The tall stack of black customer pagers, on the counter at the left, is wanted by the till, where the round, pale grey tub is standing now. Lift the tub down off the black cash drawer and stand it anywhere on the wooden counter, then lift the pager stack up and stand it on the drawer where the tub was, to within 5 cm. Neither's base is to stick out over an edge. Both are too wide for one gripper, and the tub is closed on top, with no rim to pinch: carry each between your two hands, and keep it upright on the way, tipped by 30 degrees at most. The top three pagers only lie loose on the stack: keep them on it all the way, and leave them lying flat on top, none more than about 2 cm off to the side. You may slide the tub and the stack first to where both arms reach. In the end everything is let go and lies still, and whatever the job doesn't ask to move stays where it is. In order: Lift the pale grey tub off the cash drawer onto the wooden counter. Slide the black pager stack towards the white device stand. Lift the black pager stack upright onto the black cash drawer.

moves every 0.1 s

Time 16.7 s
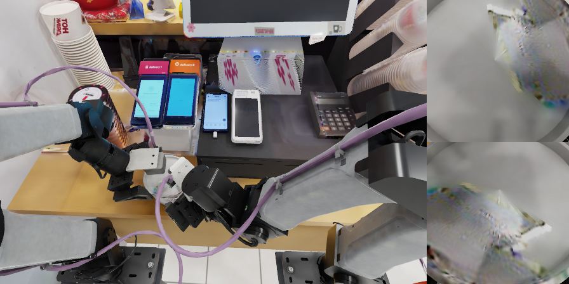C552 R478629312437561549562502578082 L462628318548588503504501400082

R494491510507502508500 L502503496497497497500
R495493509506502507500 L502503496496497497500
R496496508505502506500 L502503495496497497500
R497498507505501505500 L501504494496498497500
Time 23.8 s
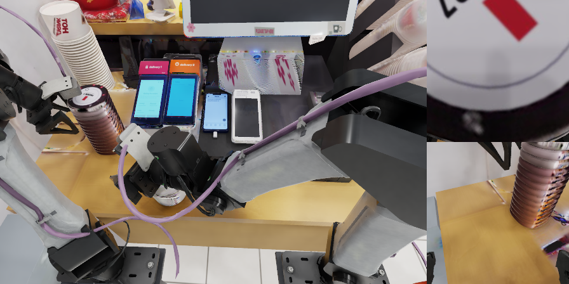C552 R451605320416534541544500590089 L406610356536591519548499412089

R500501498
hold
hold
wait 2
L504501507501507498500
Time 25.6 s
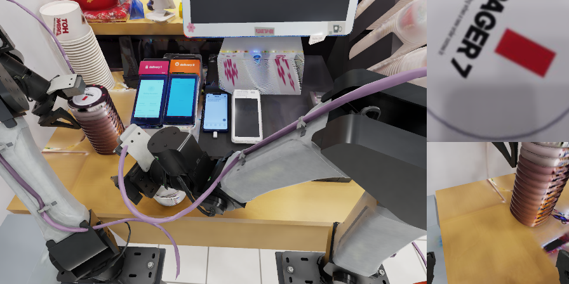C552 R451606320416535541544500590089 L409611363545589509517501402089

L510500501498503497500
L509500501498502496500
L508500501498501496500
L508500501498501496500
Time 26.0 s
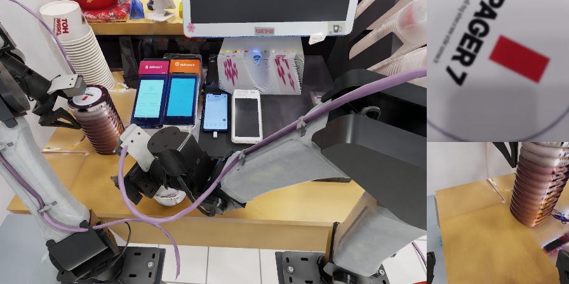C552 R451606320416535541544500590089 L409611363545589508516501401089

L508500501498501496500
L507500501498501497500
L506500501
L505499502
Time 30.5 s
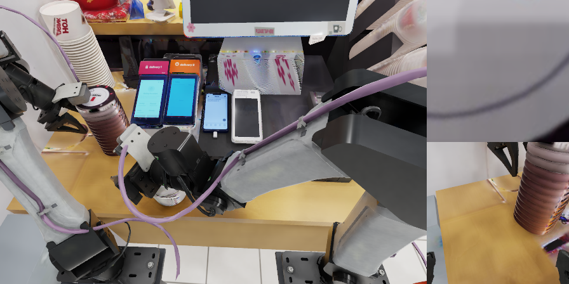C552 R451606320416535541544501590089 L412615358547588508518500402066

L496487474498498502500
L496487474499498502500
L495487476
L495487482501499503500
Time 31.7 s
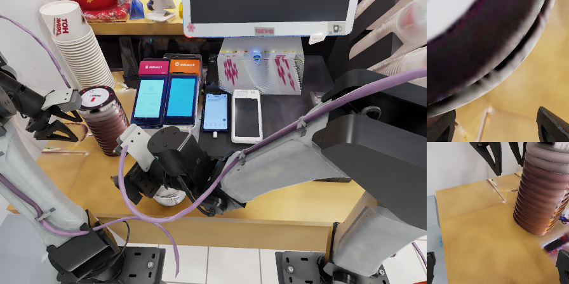C552 R451606320416535541544501590089 L409613351546589507522496402066

L488491496502501504500
L489492497502501503500
L490492497502501503500
L490492497502501503500
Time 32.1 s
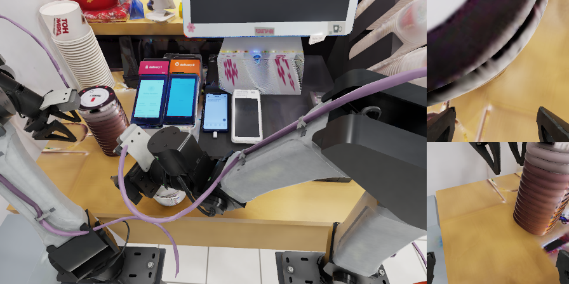C552 R451606320416535541544501590089 L408613350545589507522497402066

L491493498502501503500
L494494499502501502500
L498495499
L499496499
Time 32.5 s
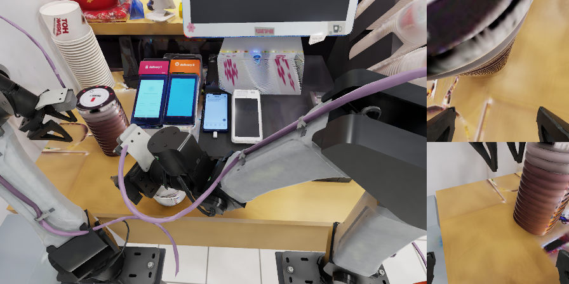C552 R451606320416535541544501590089 L407612350544590507522497402066

L500496500
L500496500
L500497500
hold
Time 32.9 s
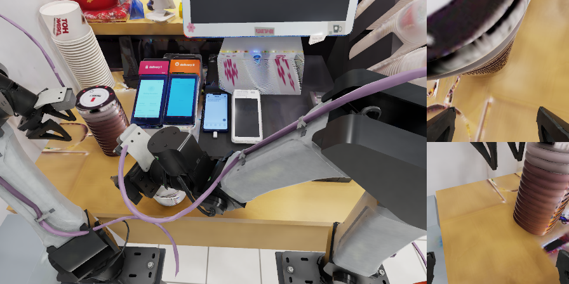C552 R451606320416535541544501590089 L407611350543590508522498402066

hold
hold
hold
L503500511500500500523
L506500521500500500523
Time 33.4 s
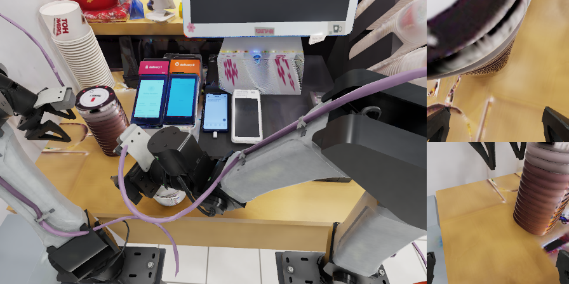C552 R451606320416535541544501590089 L406610351542590509521500402082

L510499528500501498514
L515504528498502495500
L516510520496500493500
L515512513495500491500
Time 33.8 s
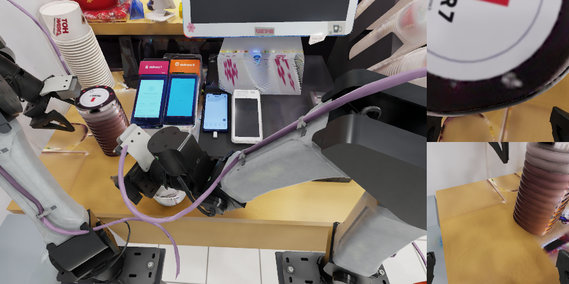C552 R451606320416535541544501590089 L409608358542590510516503401088

L515510510496500491500
L515509510497500492500
L517510508497500492500
L517510507497500493500
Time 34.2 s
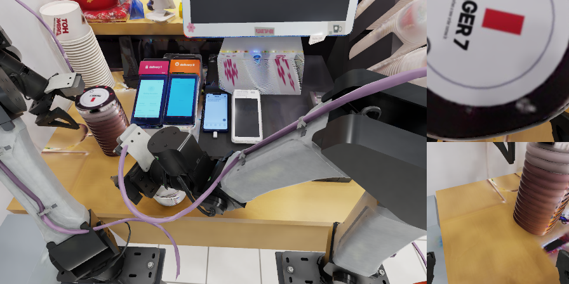C552 R451606320416535541544501590089 L411607360545589509514503401088

L515511506496500493500
L515511505496500494500
L514511504496499495500
L513511504497499495500
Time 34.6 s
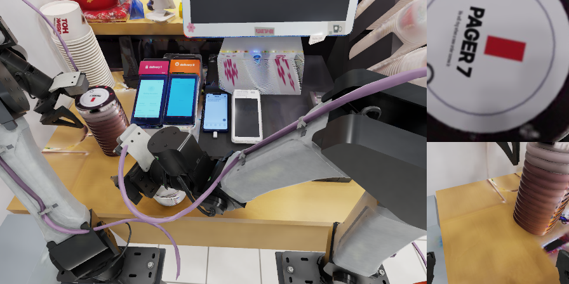C552 R451606320416535541544501590089 L414607361546588508512502401088

L510511503497498495500
L508511502497498495500
L507511502496498496500
L507511502496498496500
L507511502496498496500
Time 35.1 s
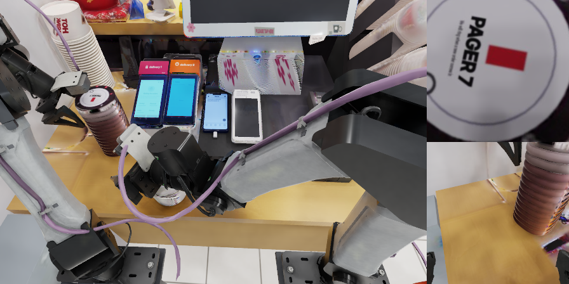C552 R451606320416535541544501590089 L415607361547588507512502401088

L506511502497498496500
L504510501497498497500
L502507501498498498500
L501503501
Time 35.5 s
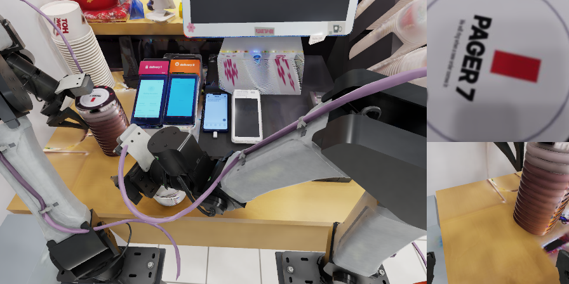C552 R451606320416535541544501590089 L416610361550587506514499401088

hold
hold
hold
L502501501
L503501501500501500500
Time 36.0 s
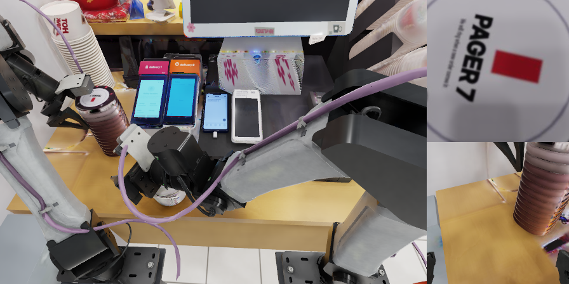C552 R451606320416535541544501590089 L416610361550586506514498401089

L504501502
L506501502
L506501502
L505501502
L505500502
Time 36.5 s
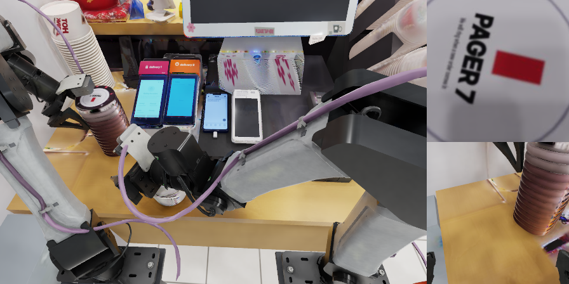C552 R451606320416535541544501590089 L417610361550586505515498401089

L505500502
L505500502
L505500502
L504500502
L503499501
L502499501
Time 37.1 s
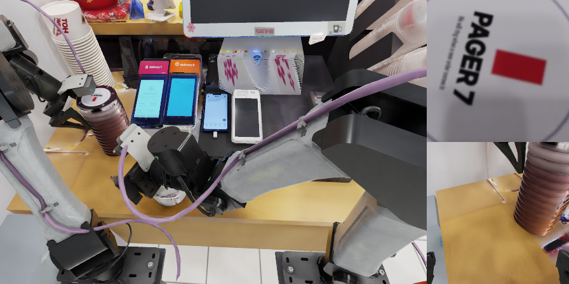C552 R451606320416535541544501590089 L417610361550587505514498401090

hold
hold
hold
hold
hold
hold
hold
hold
hold
L501499500501501500491
L501499500501501500491
L501499500501501500491
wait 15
L500498495500500500490
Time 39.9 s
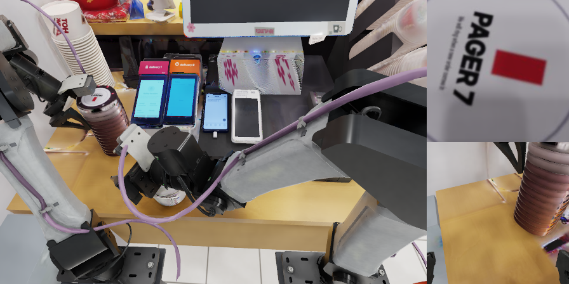C552 R451606320416535541544501590089 L417610361550587505514498401090

L499496490499498500490
R500501501 L500496485
L501496481498498500490
R499501501 L501495477497498500490
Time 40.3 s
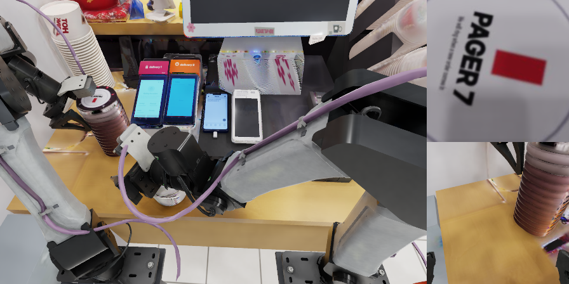C552 R451606320416535541544501590089 L418610360549587507515500401090

R498501501 L501495473496498500490
R498502502 L502495467495498500490
R497502503 L503496462494497499490
R496503504 L504496457493496499490
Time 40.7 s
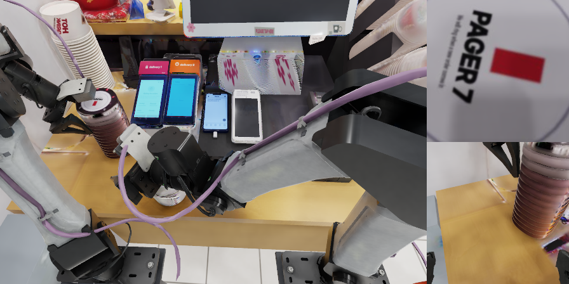C552 R451606320416535541544501590089 L419610357549586512518504402090

R495503504500499500500 L505497454491495499490
R500500500 L500500500500500500490
L500500500500500500490
L496501512
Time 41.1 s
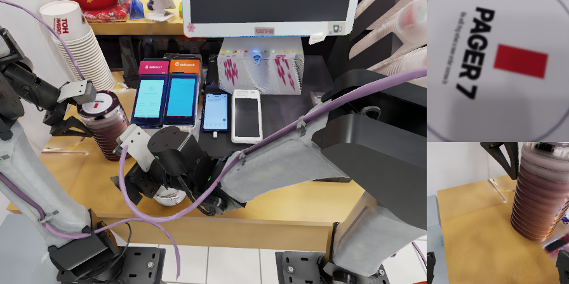C552 R451606319415535541543501590089 L420610355549586511519502402090

L495500509
L494499512
L494499511
L495499511503500501490
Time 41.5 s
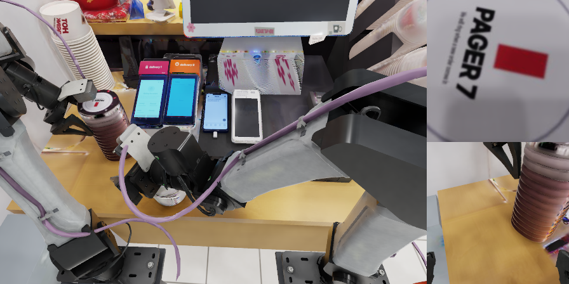C552 R451606319415535540543501590089 L420610356550586509519499402090

L495499510504500501490
L495498509504500501490
L495499509504501501490
L495498509504501501490
L495498509504501502490
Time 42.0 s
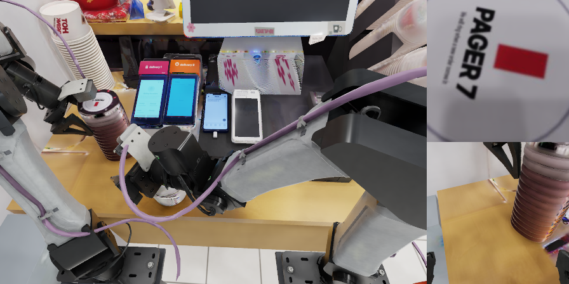C552 R451606320415535540543501590089 L420610356550586509519499402090

L496498508504500502490
L496498507504500502490
L496498506504500501490
L496498506504500501490
L497494501501501501490
L498490496498502501490
R499500500 L499489489497502500490
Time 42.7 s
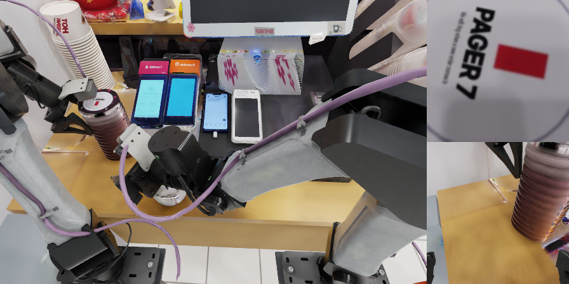C552 R451606320415535540543501590089 L420610357550586508518498402090

R499501501 L501489481495501500490
L501489475496500500490
R498501501 L501490470496499500490
R497502502 L503490463496498500490
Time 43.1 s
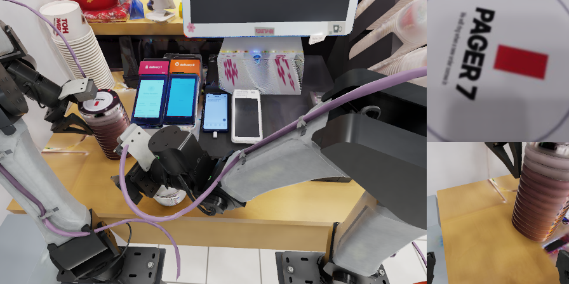C552 R451606320415535540543501590089 L420610357550586509517500402090

R497503503 L506490457494498499490
R496503503 L507491452493497499490
R495504504 L509492448490497498490
R494506504500499500500 L511493444488495497490
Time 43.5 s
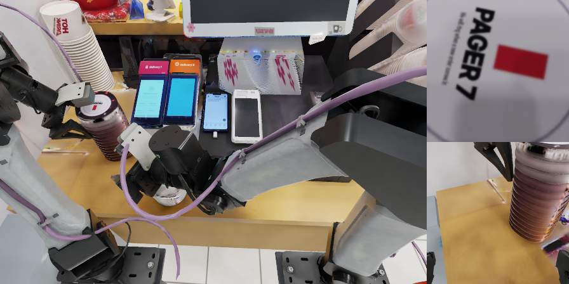C552 R451606320415534541543501590089 L420610353548586516520507402090

R493506505 L513494441486495497490
R493505505500498500500 L516494439485493496490
R492503505 L518494438484493496490
R492501504 L517495446484494495490
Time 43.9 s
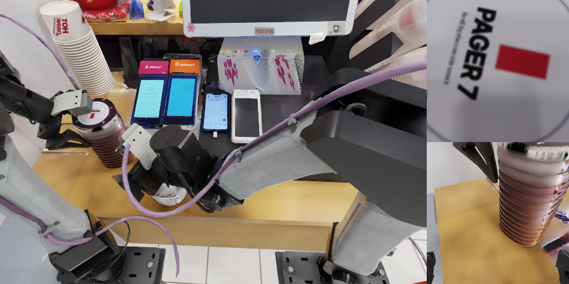C552 R451607321415535540543501590089 L421609346547586520524509403090

R492502504 L517495448484493494490
R492503504 L517495451484493494490
R492503504501498500500 L518495450484492494490
R493503504 L519495452484493493490
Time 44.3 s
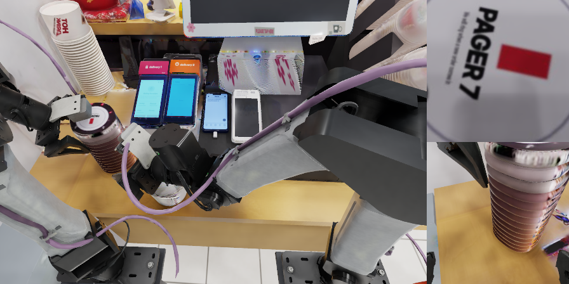C552 R450608322415535539542501591089 L421609342546586522528510404090

R493503504 L519496454485493493490
R493503505 L518498456486492493490
R492504505 L519498457486492493490
R492505506500498501500 L518500458486492493490
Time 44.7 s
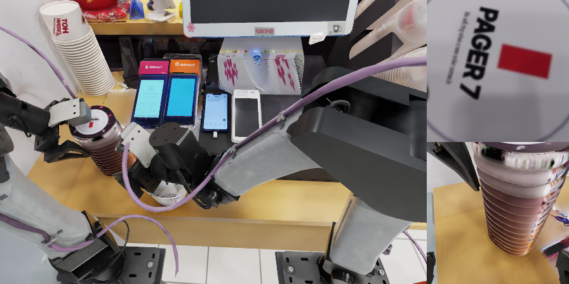C552 R449609323415535538541500591089 L422609339544586526532512406090

R491506507 L518502460487493493490
R492504506 L518502461486494493490
R493502503 L518503463485495493490
R494500501 L517503464484496493490
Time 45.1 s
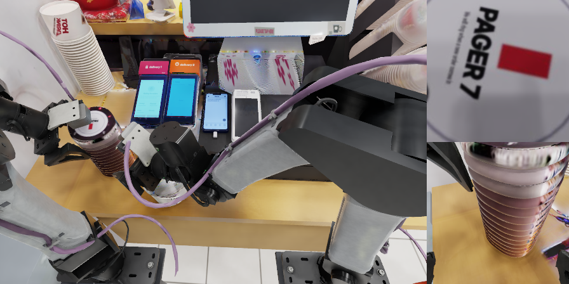C552 R449610324414535538540500592089 L422609338543586529534514407090

R494500501 L517503465484496492490
R494501501 L517503464484496492490
R495501501 L517503465484496493490
R496501501 L517503466484497492490
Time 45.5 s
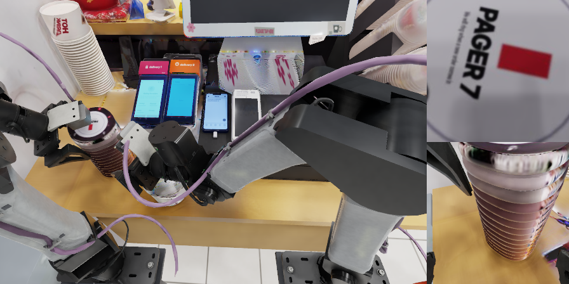C552 R448610325414534537540500592089 L422609337542586530536514408090

R498502500 L517503468484499492490
R498501500 L516502470484500493490
L517502471485500493490
L517501473486500493490
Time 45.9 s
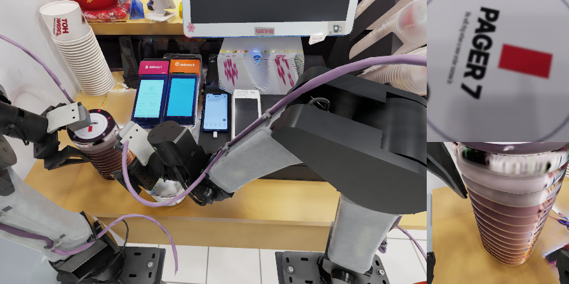C552 R447610325414534537540501592089 L422609335543586529538512408090

L515501475487501493490
L514501477488501493490
L513500481490501494490
L511499486492501495490
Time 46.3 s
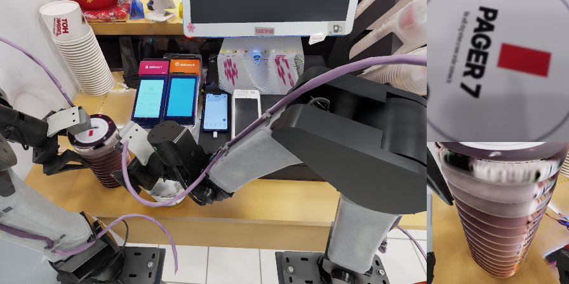C552 R447610325414534537540501592089 L424610331544587522540503408090

L509499491495502496490
L506498497498502497490
L503496504502501498490
L502496505502500498490
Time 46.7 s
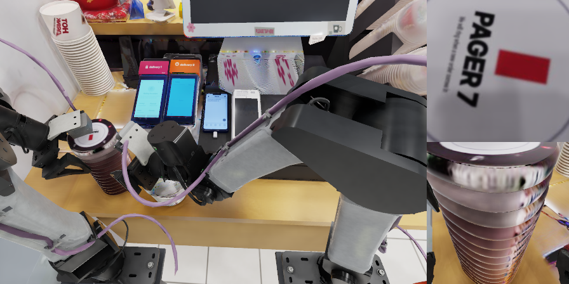C552 R447610325414534537540501592089 L425610328546587517538498408090

L502496505
L502496505
L502496504
L502496504
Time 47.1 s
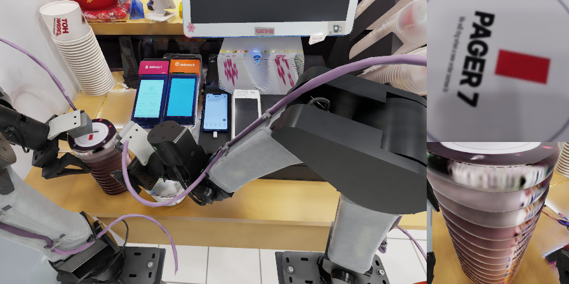C552 R447610325414534537540501592089 L425610328546587516538497407089

L502496504
L501497504503499499490
L500497504503499499490
L500497505503499499490
L500497504503499499490
R492502504 L501498503503500500490
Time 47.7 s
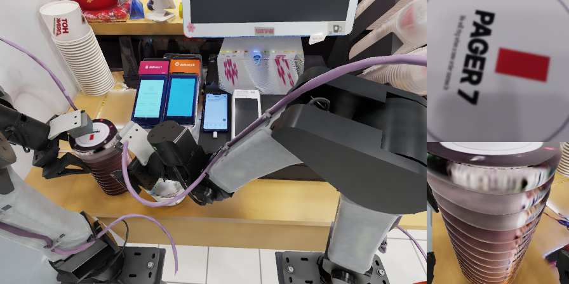C552 R447610325414534537540501592089 L426610328547587516537497407089

R484502507 L501498501503501500490
R484502507 L501499501503501501490
R487503506 L501499501503501501490
R490503505 L501499501503501501490
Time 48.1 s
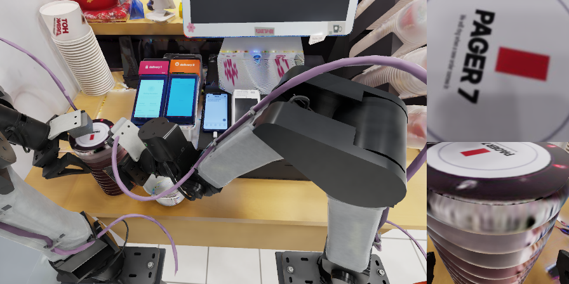C552 R442610328413533537540500592089 L426610328547587516537497407089

R493504504 L501499501503501501490
R493503501 L504498500503501499490
R493502500500501500500 L507498499502501498490
R492501499501500501500 L509498498502501497490
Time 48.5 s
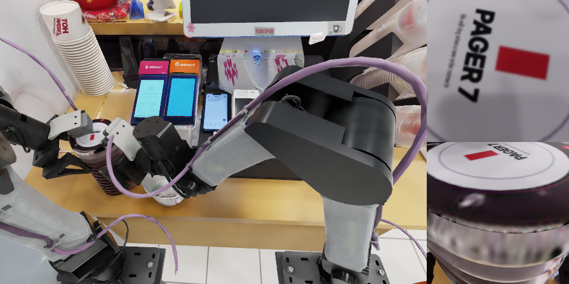C552 R440610328413533535538501593089 L426610328547587516537497407089

R493500498 L510498497501500496490
R491499496501500502500 L513498496501500495490
R489499494501499502500 L515497496500501494490
R488499493501499503500 L516497495500501493490
